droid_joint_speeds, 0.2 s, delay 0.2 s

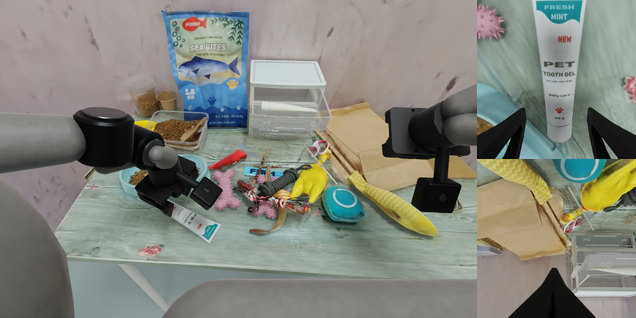R joints -95 96 -89 -142 -57 -29 -45, 369 -202 199, 57 -3 -82, 6 100 0, 0. L joints -72 79 -87 -133 -14 20 -63, 349 196 55, 2 0 -100, -88 47 -1, 55. Torso joints 480. Base. Camera 65 61 478, 70 0 -72, 0 -100 0

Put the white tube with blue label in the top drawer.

[0.00, 0.00, 0.00, 0.00, 0.00, 0.00, 0.00, 1.00, -0.04, -0.22, -0.34, 0.28, 0.03, 0.01, 0.21, 0.45, 0.000, 0.000, 0.000, 0.00]
